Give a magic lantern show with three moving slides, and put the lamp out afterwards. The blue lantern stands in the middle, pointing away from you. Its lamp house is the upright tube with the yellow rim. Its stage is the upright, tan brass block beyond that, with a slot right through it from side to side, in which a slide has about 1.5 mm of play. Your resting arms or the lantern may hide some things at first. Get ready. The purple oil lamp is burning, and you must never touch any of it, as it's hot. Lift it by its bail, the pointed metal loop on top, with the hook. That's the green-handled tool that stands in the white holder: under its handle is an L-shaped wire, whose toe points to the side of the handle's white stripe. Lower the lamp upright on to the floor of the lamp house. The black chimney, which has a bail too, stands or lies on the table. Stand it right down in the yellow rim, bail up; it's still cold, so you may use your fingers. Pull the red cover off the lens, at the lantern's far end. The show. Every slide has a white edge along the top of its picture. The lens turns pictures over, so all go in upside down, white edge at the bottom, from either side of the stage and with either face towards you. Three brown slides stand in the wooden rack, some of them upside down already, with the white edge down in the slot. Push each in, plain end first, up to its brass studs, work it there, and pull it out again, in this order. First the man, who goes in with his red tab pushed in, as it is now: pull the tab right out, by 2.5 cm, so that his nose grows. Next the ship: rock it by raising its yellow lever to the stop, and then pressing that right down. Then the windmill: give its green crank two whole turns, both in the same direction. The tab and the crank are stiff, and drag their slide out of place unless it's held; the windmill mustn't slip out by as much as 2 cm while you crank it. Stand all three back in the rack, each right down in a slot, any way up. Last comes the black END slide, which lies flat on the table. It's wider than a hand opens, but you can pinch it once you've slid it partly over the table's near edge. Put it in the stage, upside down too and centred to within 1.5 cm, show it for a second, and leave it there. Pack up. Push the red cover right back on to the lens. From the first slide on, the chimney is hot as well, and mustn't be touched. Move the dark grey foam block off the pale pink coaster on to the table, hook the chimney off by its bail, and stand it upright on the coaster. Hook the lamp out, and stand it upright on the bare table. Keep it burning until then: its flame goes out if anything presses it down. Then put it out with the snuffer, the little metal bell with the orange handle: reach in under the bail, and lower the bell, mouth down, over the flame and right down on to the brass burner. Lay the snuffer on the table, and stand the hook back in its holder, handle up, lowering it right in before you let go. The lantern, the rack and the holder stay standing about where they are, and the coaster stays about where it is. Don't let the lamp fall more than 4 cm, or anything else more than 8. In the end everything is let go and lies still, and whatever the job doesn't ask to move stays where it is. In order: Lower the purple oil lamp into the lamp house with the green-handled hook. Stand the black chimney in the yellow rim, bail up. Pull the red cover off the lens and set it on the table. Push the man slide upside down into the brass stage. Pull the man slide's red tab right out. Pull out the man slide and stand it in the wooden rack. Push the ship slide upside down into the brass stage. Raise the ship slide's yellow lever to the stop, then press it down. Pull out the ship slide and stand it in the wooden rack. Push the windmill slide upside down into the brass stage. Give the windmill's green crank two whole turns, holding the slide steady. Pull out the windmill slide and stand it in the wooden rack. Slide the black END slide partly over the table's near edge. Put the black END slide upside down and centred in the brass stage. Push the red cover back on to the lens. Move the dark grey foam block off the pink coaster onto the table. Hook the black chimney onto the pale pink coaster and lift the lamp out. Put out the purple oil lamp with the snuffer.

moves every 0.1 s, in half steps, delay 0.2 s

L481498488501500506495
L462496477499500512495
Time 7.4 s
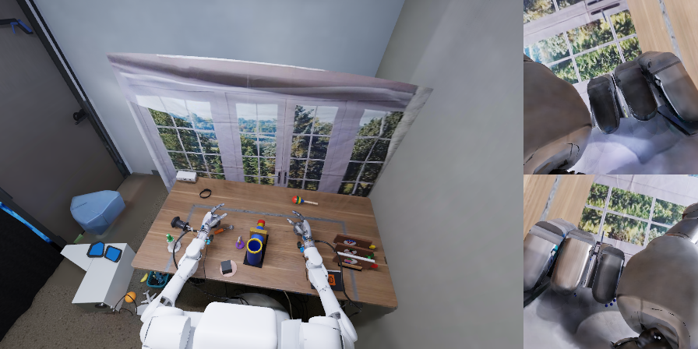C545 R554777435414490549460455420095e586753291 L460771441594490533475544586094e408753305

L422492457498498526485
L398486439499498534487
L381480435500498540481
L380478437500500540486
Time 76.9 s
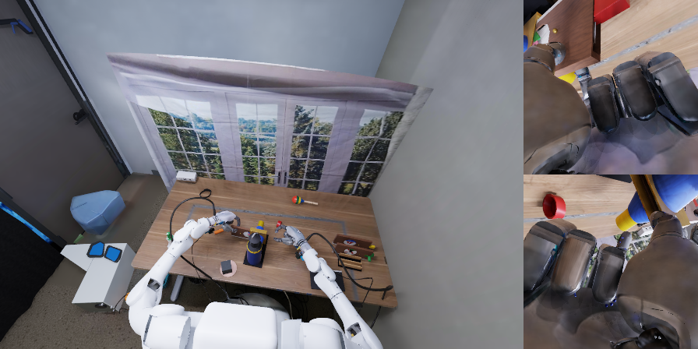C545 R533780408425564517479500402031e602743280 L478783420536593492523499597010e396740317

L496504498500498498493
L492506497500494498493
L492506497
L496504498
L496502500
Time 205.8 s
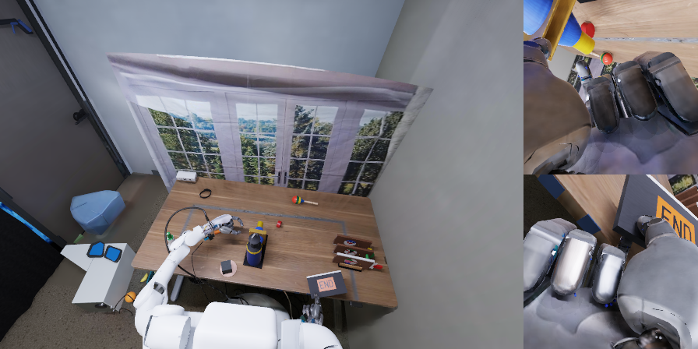C545 R582802339506495600475403496007e575732216 L482780418575565485519500598034e402745316

R471476529498472458496
R475476532498474458496e496506504
R477476534498474458496e490506501
R487476535496476458496
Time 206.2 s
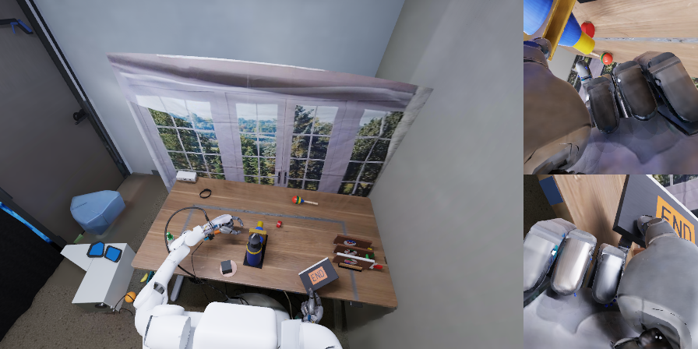C545 R575796344484497599449415489007e578733219 L482780418575565485519500598034e402745316

R490476539496474456496
R490474545496474456496e513504511
R492474547496474456496e507504507
R498476546494476458496
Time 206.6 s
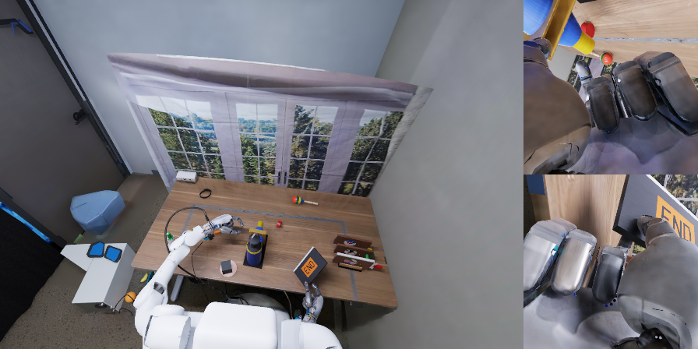C545 R570792351466508594428434480007e580734220 L482780418575565485519500598034e402745316

R499476550494474456496
R499476554494472456496e532504525
R501476554492472459496e528504525
R503478554492474459496
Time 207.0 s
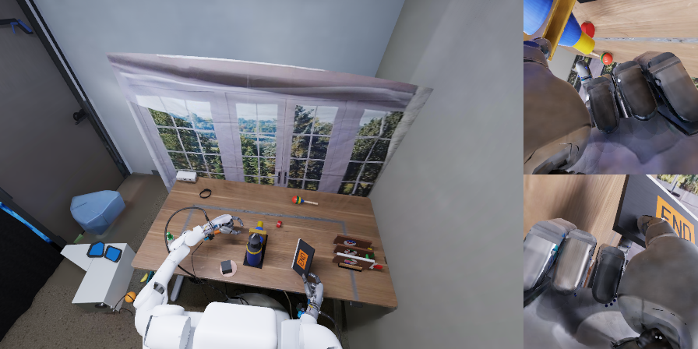C545 R569789360454526585416457467007e585734224 L482780418575565485519500598034e402745316

R503478558492474459496
R502482560492472459496
R502480560492472459496
R500482560490470459496
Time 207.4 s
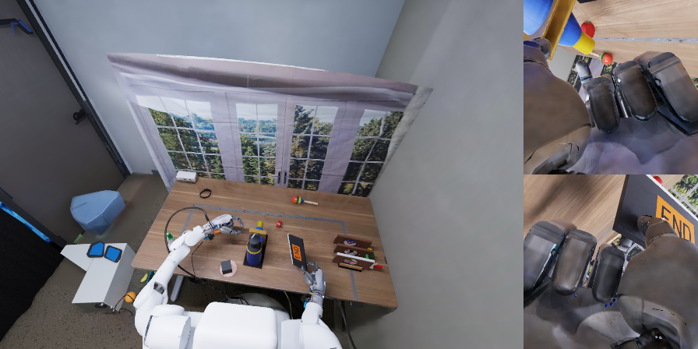C545 R568786370449547572414479453007e594734232 L482780418575565485519500598034e402745316

R500484560488470461496
R500486560488470461496
R498488560488470461496
R493492559489468463496
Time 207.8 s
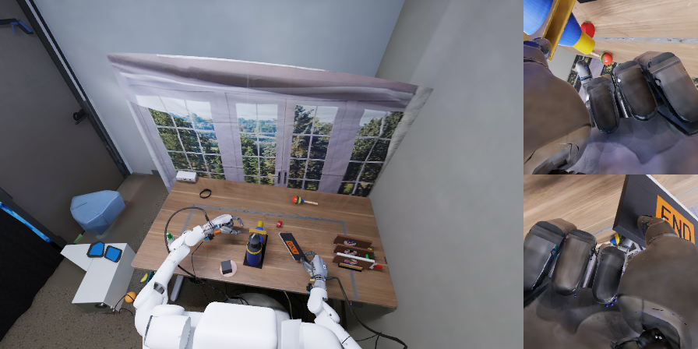C545 R568785381451567556423498436007e606730246 L482780418575565485519500598034e402745316

R489494557487466465496
R489500553485466465496
R487500553485464465496
R482504548485464469496
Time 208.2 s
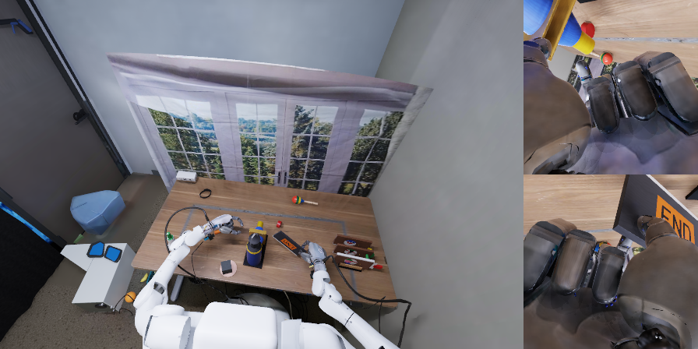C545 R566785391460584537442508419007e616723263 L482780418575565485519500598034e402745316

R480504546487466471496e502496566
R483504534490476479496e494512543
R488500525493484489496
R493500513497492494496
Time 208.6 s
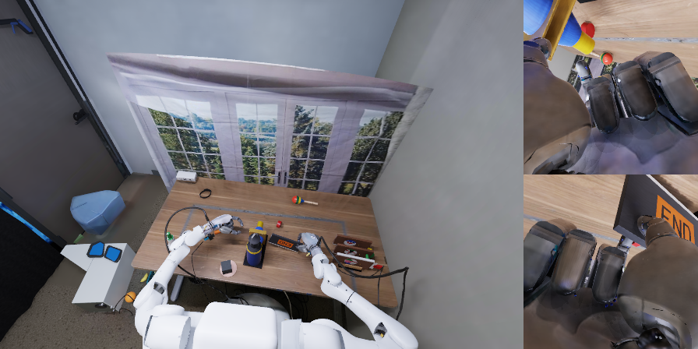C545 R563787399473594519465509407007e619718278 L482780418575565485519500598034e402745316

R501498508
hold
hold
hold
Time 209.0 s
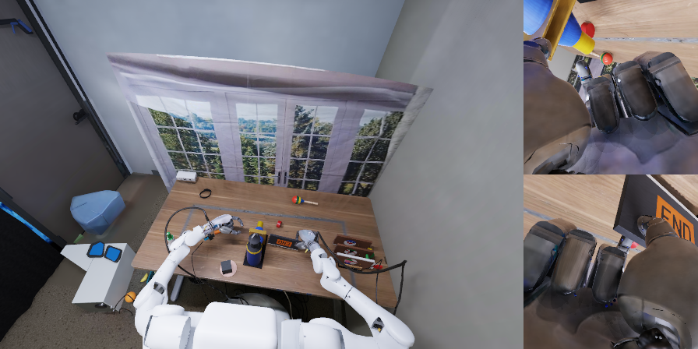C545 R562787402476596516470508405007e619719281 L482780418575565485519500598034e402745316

R494500501498500502496
R488500501
R486498501498500504496
R484498501
R484498501e490522497
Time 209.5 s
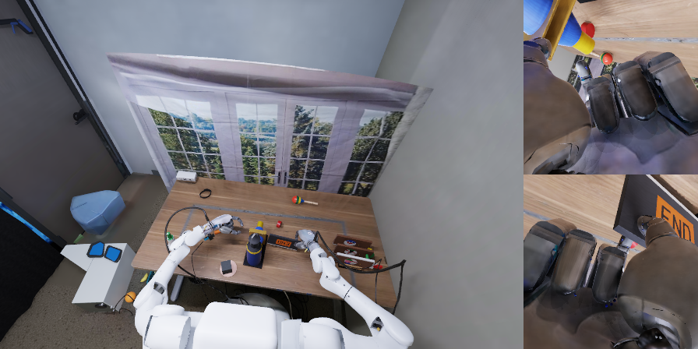C545 R560787402475596515470507405007e618720282 L482780418575565485519500598034e402745316

R484500501e490524497
R488502501
R488506503
R490506503
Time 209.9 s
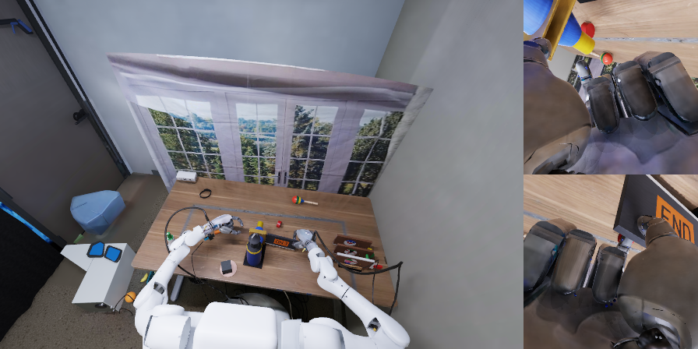C545 R558787402474595515470507405007e617723282 L482780418575565485519500598034e402745316

R492508501
R492510503
R492508501
R492502501498500498496
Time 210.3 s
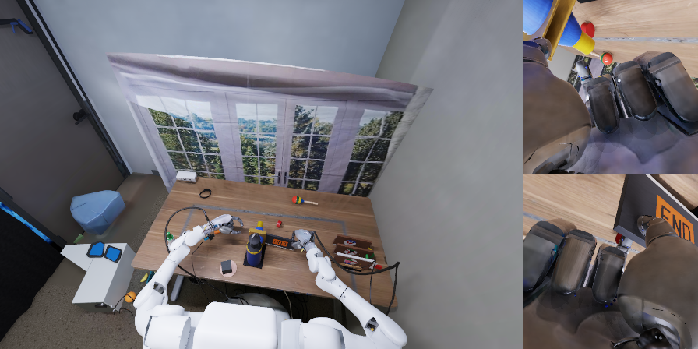C545 R556788403474595515470507405007e616725282 L482780418575565485519500598034e402745316

R492496503498500496496
R490492503500498500496
R490492501500498500496
R490490503500500496496
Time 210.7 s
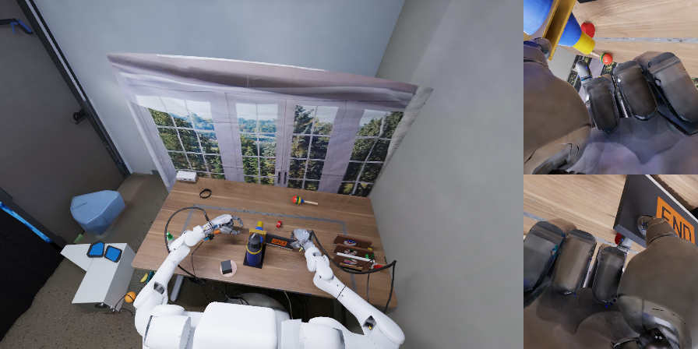C545 R555788403475596514470506405007e615726284 L482780418575565485519500598034e402745316

R490488505
R486488503500498496496
R488488503499500494496
R486488503
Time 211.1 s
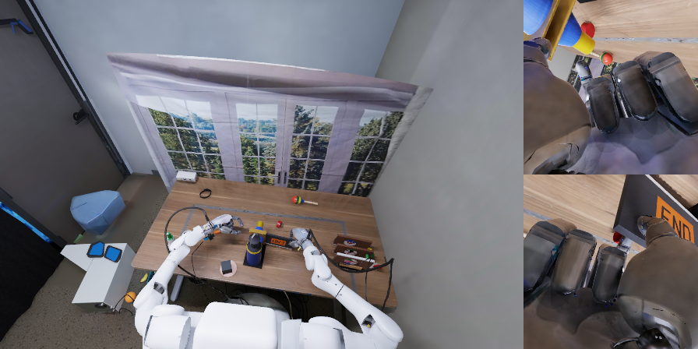C545 R553787403477596513471507405007e615727285 L482780418575565485519500598034e402745316

R484490501500498496496
R486488503499498494496
R488488503
R490494501
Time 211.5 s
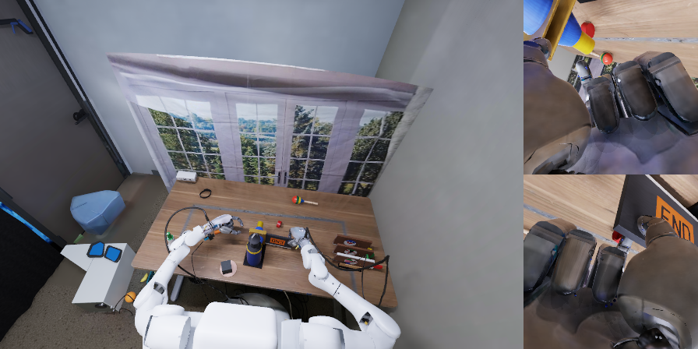C545 R551785404481597513471507404007e614727288 L482780418575565485519500598034e402745316

R496496500
R496498500
hold
hold
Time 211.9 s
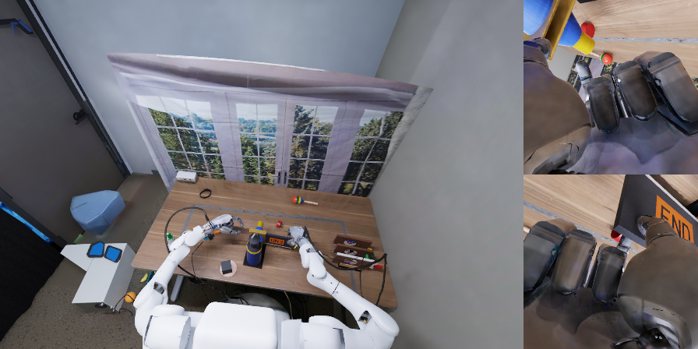C545 R550784404482598513472507404007e614728289 L482780418575565485519500598034e402745316

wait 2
R494498503
R488498505500500498496
R486500505
R486500503
R488502503
R488502503
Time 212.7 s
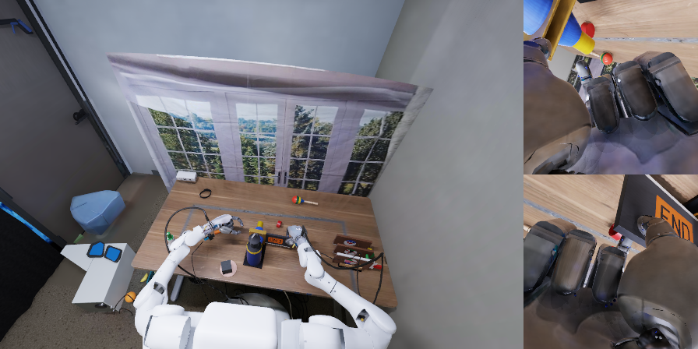C545 R548783405483598513472508404006e612729291 L482780418575565485519500598034e402745316

R488502503
R488502503
R490502503
R490502503498500500496
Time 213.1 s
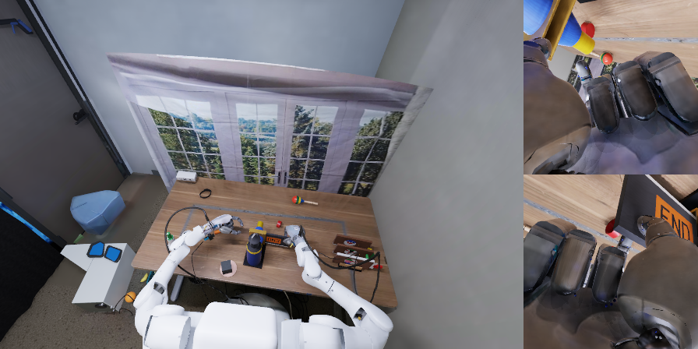C545 R545783405483598513472508404006e611731293 L482780418575565485519500598034e402745316

R488502503
R490502503
R488502501
R488502503
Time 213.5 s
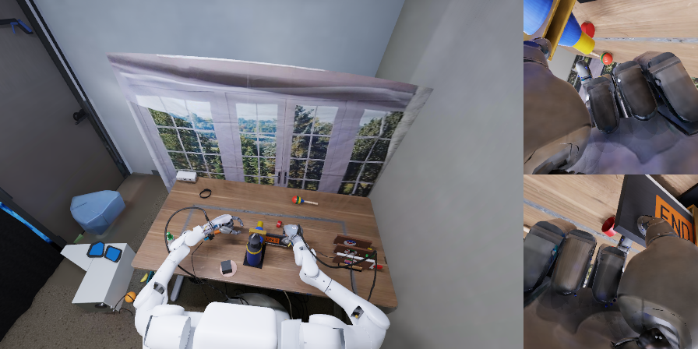C545 R543783406483598512472507404006e610732294 L482780418575565485519500598034e402745316

R488502501
R490502503
R488504503
R490504501500500502496
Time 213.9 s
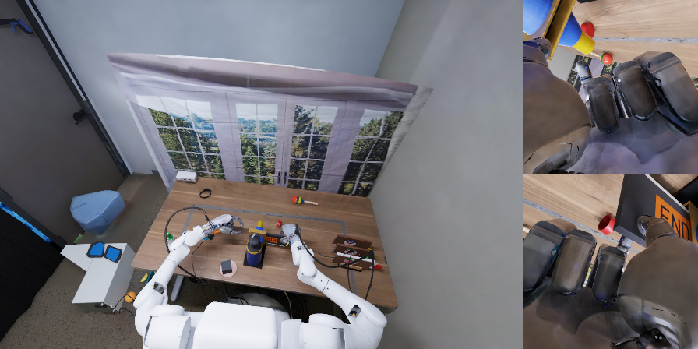C545 R540783406483598512472507404006e608733296 L482780418575565485519500598034e402745316

R490502501
R488502503
R488502503
R490502503
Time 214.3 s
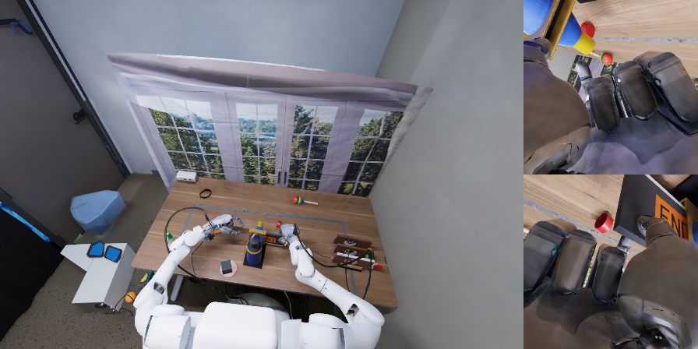C545 R538783407482598512472507404006e607734297 L482780418575565485519500598034e402745316

R488502503
R490502501
R490502501498498500496
R488502503
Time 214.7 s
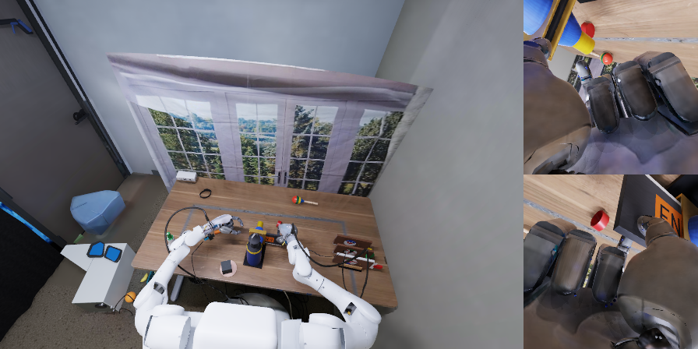C545 R535783407482598512472507404006e605736299 L482780418575565485519500598034e402745316

R488502503
R488502501
R488502503
R488502503500500502496
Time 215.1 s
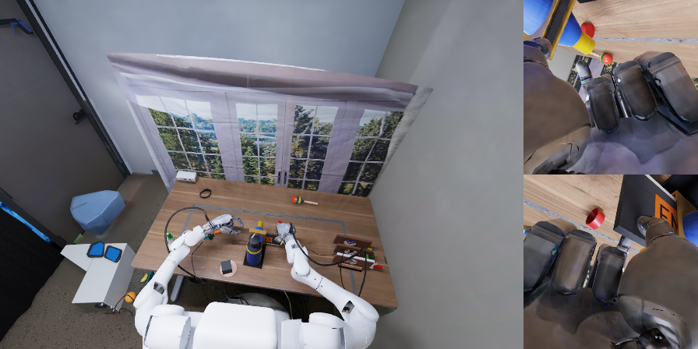C545 R533783408481598511473506404006e604736300 L482780418575565485519500598034e402745316

R488502501
R488502501
R488502503
R488502503
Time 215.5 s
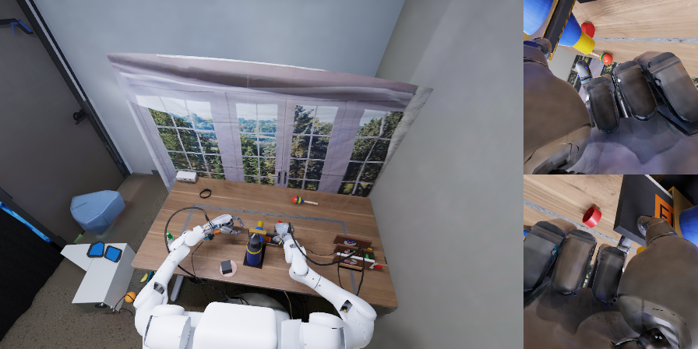C545 R531783408481597512473506404006e603737301 L482780418575565485519500598034e402745316

R488502503
R488502501
R488502503
R488502503
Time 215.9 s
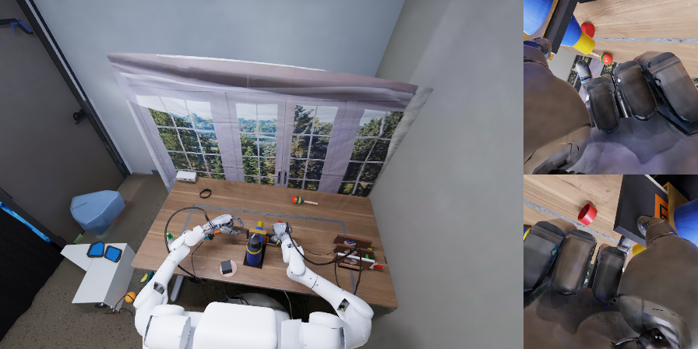C545 R528783409481597512473506404006e601738303 L482780418575565485519500598034e402745316

R490502503
R490502503
R488502503
R488502501
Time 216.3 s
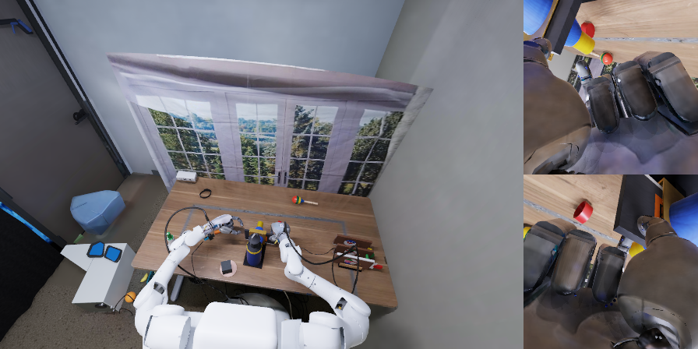C545 R525783409481597512473506404006e599739304 L482780418575565485519500598034e402745316

R488502501500500502496
R488502503
R490502503
R494502503
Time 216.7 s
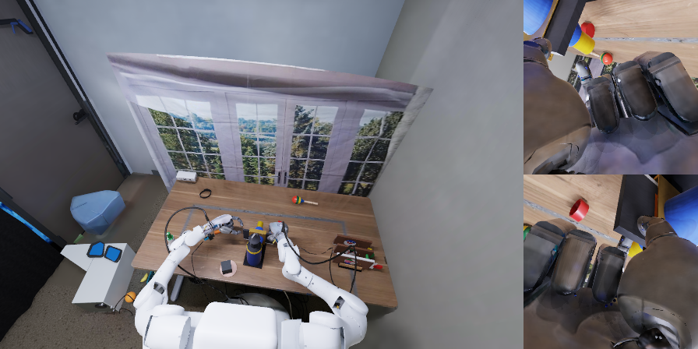C545 R523783410480597512473506404006e598740305 L482780418575565485519500598034e402745316

hold
hold
hold
hold
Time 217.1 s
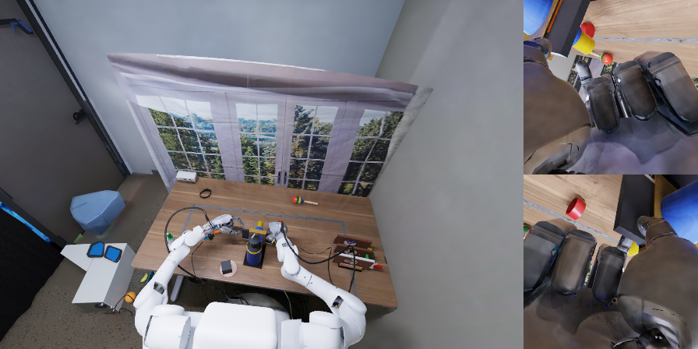C545 R522784410480597512473506404006e597741306 L482780418575565485519500598034e402745316

R502500500500500500514
R500500498500500500514
R500500498500500500510
hold
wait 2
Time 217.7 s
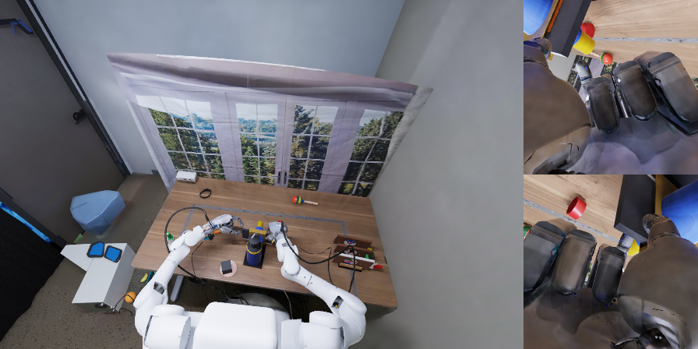C545 R522783410480597512473506404015e597741306 L482780418575565485519500598034e402745316

hold
R502502500500500500519
R502502500500500500519
R502502500500500500510
hold
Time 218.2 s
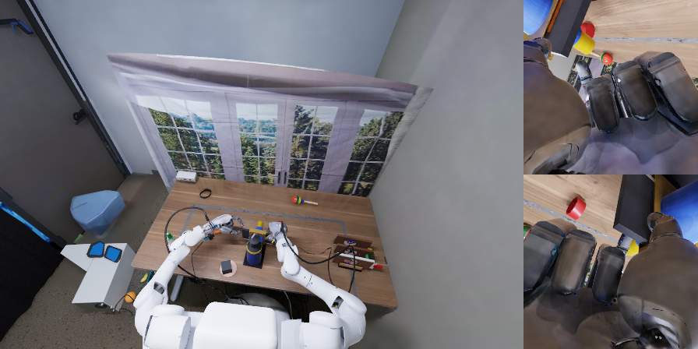C545 R522783410480597512473506404029e597741306 L482780418575565485519500598034e402745316

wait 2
R504480500
R510460497
R523440514498504500510
R537434529496508498510
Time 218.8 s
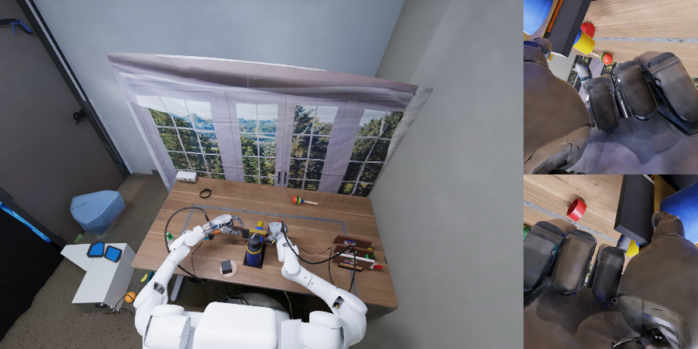C545 R522782409480597511473505404033e597740306 L482780418575565485519500598034e402745316

R545448554494510497521
R546466568491512495518
R544506580489512491521
R534536585491512489514
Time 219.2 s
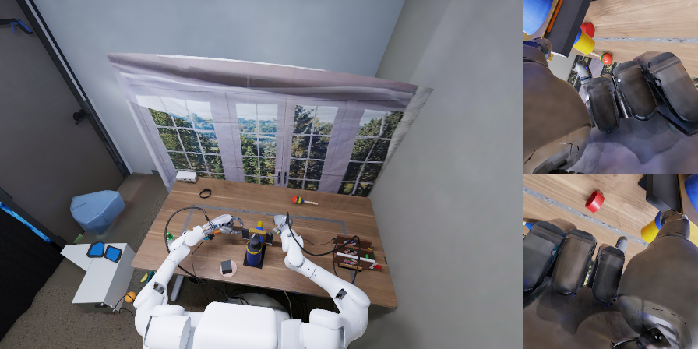C545 R530773415482598507468501405053e599735313 L482780418575565485519500598034e402745316

R530576582491510485507
R530596582492508483500
R535598571495506484500
R536590563497504486500
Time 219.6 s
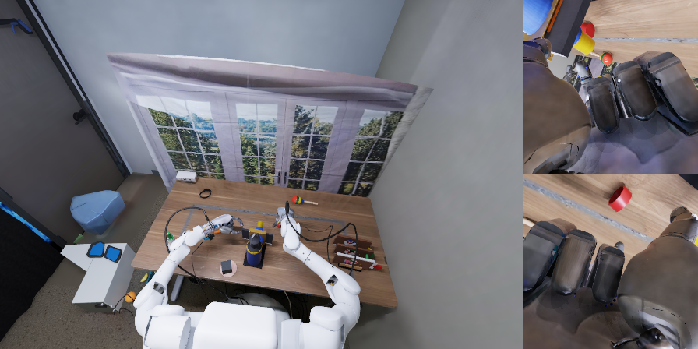C545 R537782432490600502461498408069e591733323 L482780418575565485519500598034e402745316

R528564542497504490500
R517540527497502494500
R505516514
R501504506
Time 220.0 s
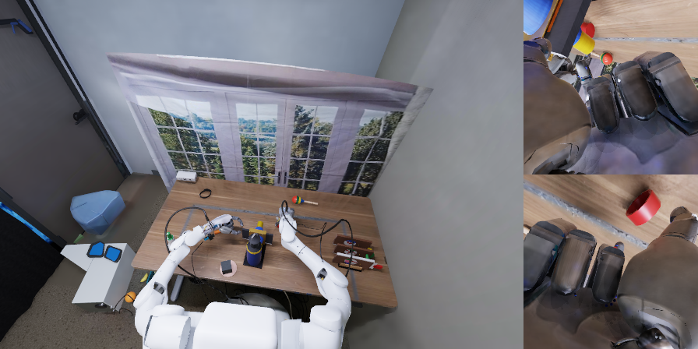C545 R543798442499600500458500409069e583734328 L482780418575565485519500598034e402745316

R496498502
R494498501
R494498501
R494498501
R494498501
hold
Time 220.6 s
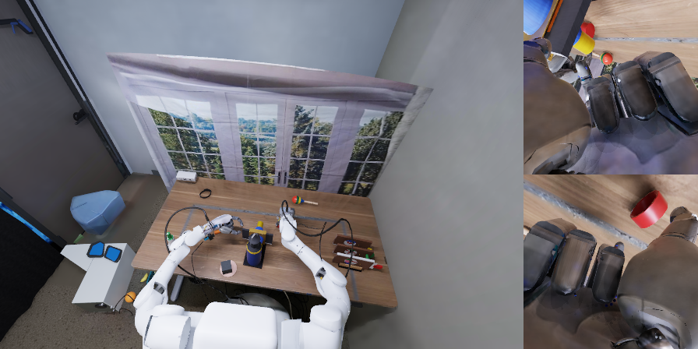C545 R544799444499600500458500409069e582734329 L482780418575565485519500598034e402745316

hold
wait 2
R502526502
R502552504502500502500
R504550496
